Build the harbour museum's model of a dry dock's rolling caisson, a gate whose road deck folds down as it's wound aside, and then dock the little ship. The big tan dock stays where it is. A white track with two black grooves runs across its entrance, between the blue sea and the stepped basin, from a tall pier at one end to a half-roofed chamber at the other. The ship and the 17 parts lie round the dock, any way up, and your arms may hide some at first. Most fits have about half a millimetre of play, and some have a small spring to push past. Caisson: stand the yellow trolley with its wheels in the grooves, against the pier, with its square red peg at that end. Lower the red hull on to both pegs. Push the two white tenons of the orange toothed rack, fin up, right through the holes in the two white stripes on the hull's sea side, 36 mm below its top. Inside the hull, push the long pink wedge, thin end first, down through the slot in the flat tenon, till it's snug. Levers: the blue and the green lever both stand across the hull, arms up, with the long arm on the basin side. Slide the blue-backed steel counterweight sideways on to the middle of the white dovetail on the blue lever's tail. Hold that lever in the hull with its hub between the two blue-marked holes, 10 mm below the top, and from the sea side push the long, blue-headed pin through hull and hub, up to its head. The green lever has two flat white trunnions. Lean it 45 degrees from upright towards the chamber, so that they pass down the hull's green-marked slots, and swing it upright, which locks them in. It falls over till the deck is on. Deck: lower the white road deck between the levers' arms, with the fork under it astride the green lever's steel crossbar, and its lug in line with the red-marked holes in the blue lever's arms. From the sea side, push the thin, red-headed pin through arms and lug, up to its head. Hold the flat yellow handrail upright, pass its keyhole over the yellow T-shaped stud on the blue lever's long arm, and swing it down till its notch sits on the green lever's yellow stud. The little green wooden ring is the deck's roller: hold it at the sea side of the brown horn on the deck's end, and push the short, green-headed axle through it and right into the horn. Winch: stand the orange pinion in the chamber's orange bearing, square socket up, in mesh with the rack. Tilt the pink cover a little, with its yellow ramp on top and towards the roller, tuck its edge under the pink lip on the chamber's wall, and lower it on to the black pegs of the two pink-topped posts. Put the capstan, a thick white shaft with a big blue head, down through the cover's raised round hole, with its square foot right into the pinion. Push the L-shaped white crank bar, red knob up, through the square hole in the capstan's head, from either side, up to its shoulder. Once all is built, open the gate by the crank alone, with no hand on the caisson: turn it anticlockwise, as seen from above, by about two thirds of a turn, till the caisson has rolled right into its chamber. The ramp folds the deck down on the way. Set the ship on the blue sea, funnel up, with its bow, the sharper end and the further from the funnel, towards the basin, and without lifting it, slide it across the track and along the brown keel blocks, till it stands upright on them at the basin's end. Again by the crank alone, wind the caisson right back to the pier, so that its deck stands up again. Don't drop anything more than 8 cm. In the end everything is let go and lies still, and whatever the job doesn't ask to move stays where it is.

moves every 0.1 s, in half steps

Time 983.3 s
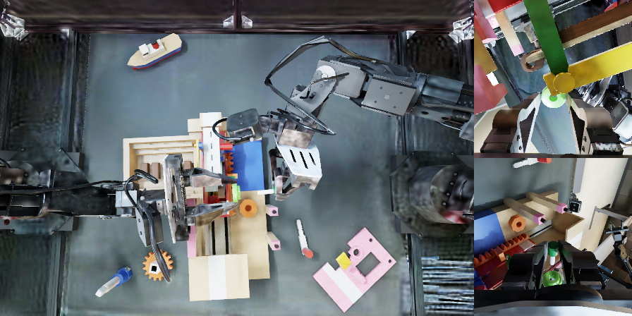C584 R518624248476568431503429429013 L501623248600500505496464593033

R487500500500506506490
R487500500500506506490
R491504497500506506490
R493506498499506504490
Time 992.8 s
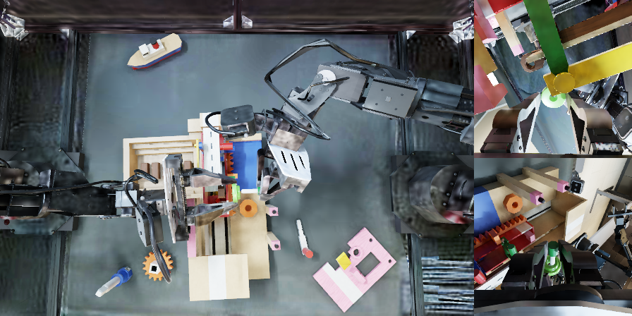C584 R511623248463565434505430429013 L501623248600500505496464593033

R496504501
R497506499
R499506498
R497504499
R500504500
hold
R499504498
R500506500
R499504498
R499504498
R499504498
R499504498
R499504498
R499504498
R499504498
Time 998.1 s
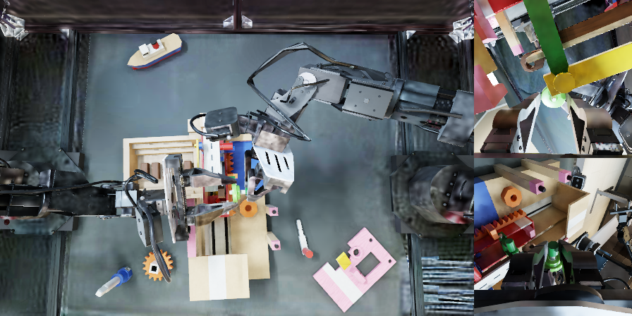C584 R506624248464565433504430429013 L501623248600500505496464593033

hold
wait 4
R498500501
R496500499
R494498500
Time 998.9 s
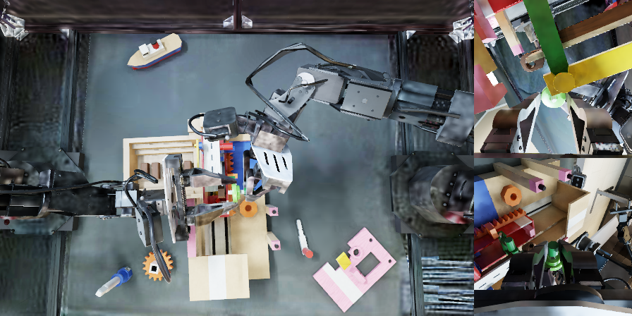C584 R505624248464565433504430429013 L501623248600500505496464593033

R494498500
R494500500
R494500500
hold
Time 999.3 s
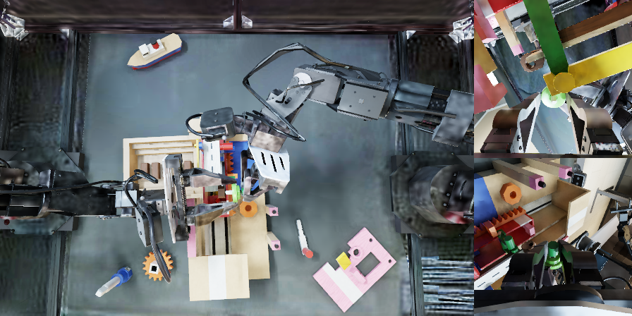C584 R504624247463565433504430429013 L501623248600500505496464593033

hold
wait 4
R497500499
R496498499
R494498500
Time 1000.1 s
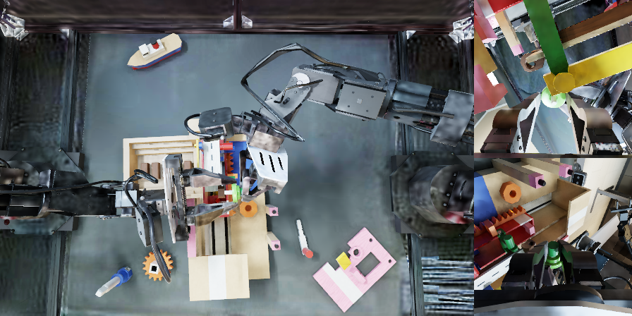C584 R504624247463565433504430429013 L501623248600500505496464593033

R496500499
R496498501
hold
hold
R496500499
R496500499
R496498499
R496498499
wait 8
L501500502500500500516
L500500500500500500516
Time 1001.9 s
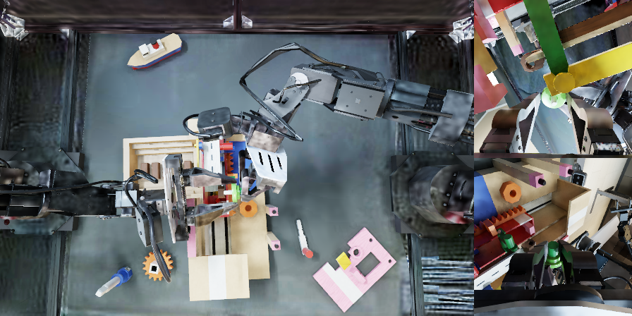C584 R503624248464565433504430429013 L501623248600500505496464593034

L500500500500500500514
R504504499
R506506498
R506506498
R506506498
R506504498
R506504498
R506504498
R506506498
R506504498
R504502499
R504504499
R504502499
R504504499
R504504499
R504504499 L485500501
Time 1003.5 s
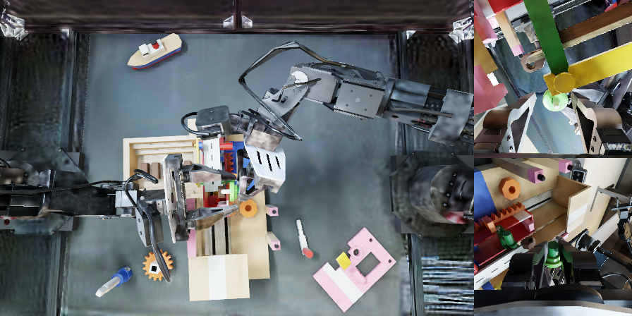C584 R502623248462565434504430429013 L500623248600501505496464593047

R504504499 L472500499
R504504499 L462498500
R504504499 L459496497
R504504499 L458494495
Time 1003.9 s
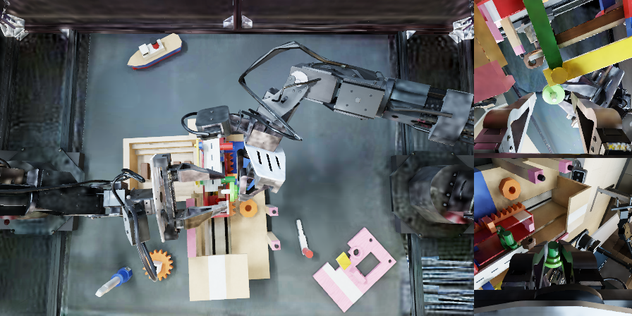C584 R502623248462565434504430429013 L496623248600500505495464593047

R504504499 L459492497
R504504499 L472470499
R501504497 L485452501502498499500
L498436494
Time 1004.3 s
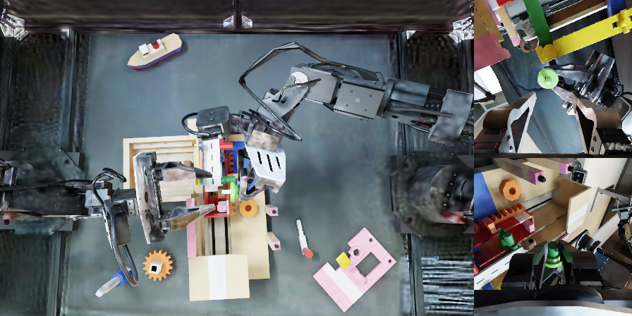C584 R503624248463565434504430429013 L491618248600500506495464593047

L509424489502502499500
L514422485502504499500
L518422479506506498500
L525422473508508497500
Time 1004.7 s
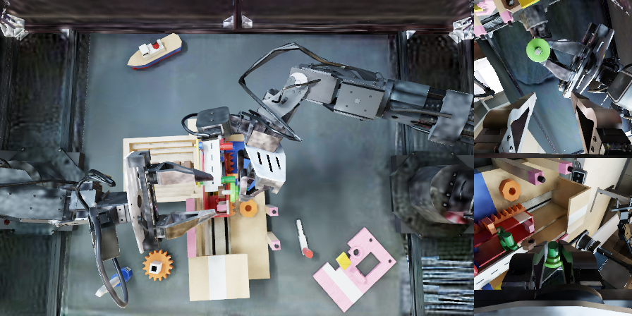C584 R503624248463565434504430429013 L493605246600500504496461592047

L527420468509510497500
L520444477506508498500
R506504500 L523444473509508497500
R511506503 L531438466513510496500
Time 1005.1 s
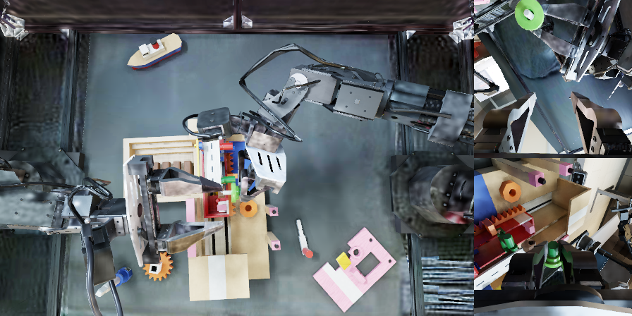C584 R503625247464565433504430429013 L496595242600499499500456590047

R515508501 L536426456515512495500
R509500503 L525446468509508495500
R510496505 L526450466509510497500
R513494506 L530442463513510496500
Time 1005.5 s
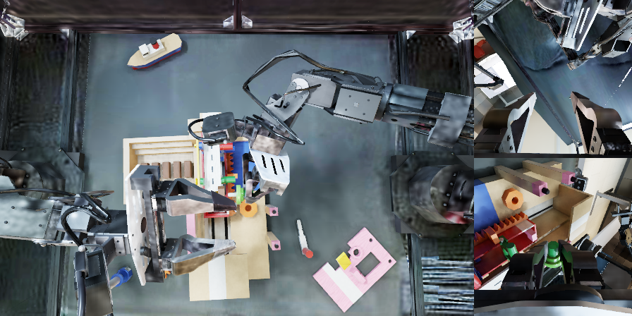C584 R506627246465565433504429429013 L501585237600497494503449586047

R515496508 L533432455517512494500
R509494508 L525450466511508496500
R509496508 L525452462512510498500
R509498508 L532446456516512497500
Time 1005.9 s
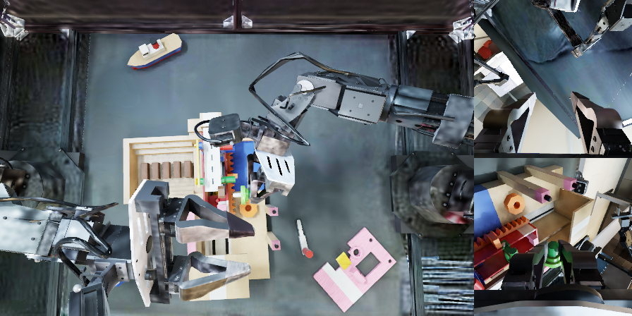C584 R507628246465565433504429429013 L505578232599496489506443582047

R509500508 L535438446520514496500
R505504509 L538480449520512504500
R501506508 L540526457517510513500
R498506507 L539546464513508515500
